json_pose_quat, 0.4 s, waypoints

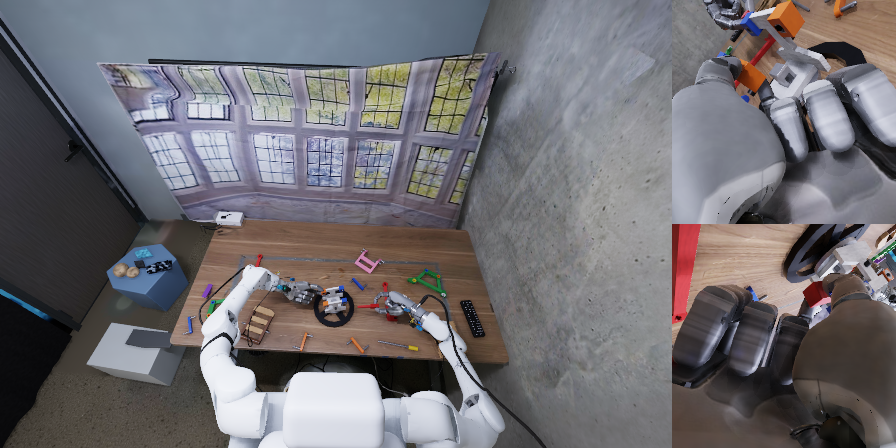R 462 -174 101, -11 80 -59, -99 -9 6, 13, tips -48 -157 229, -47 -177 229, -23 -147 130, -4 -151 127, 16 -156 123. L 518 60 113, -37 -91 21, -7 -19 -98, 21, tips -66 152 222, -66 181 222, -30 149 127, -9 149 125, 11 154 120. Camera -87 5 1293, 65 0 -76, 2 -100 1
{"right": {"position": [0.462, -0.174, 0.101], "rotation": [0.283, -0.650, 0.611, 0.353], "gripper": 0.013, "thumb": [-0.048, -0.157, 0.229], "index": [-0.047, -0.177, 0.229], "middle": [-0.023, -0.147, 0.130], "ring": [-0.004, -0.151, 0.127], "little": [0.016, -0.156, 0.123]}, "left": {"position": [0.518, 0.060, 0.113], "rotation": [0.148, -0.122, -0.617, 0.763], "gripper": 0.021, "thumb": [-0.066, 0.152, 0.222], "index": [-0.066, 0.181, 0.222], "middle": [-0.030, 0.149, 0.127], "ring": [-0.009, 0.149, 0.125], "little": [0.011, 0.154, 0.120]}}

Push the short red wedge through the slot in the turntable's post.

{"right": {"position": [0.499, -0.142, 0.080], "rotation": [0.259, -0.688, 0.595, 0.326], "gripper": 0.000}, "left": {"position": [0.517, 0.060, 0.113], "gripper": 0.000}}
